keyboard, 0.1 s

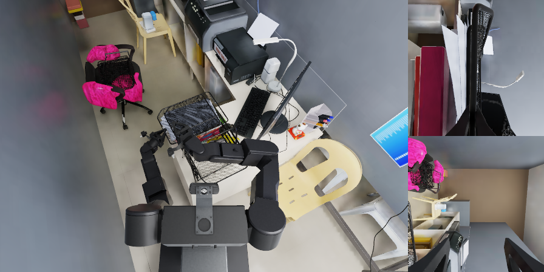R -127 836 526, -66 0 75, 0 -100 0, 56. L -232 1127 685, 55 0 84, 0 -100 0, 4. Camera 1251, 0 87 50, 100 0 0

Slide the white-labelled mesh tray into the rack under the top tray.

L> a3 r8 s2 x4
